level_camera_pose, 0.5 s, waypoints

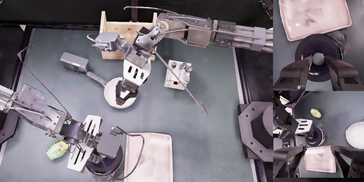R -29 585 267, -45 82 -36, 18 47 86, 53. L -88 733 147, 36 93 -11, -29 0 -96, 25. Camera 823, 2 90 43, 100 -2 0
R493646317455582464518547586053 L478683287536593489471500404025

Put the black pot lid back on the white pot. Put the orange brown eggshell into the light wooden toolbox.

R493645315454580463516549586054 L478683287536593489471500404013
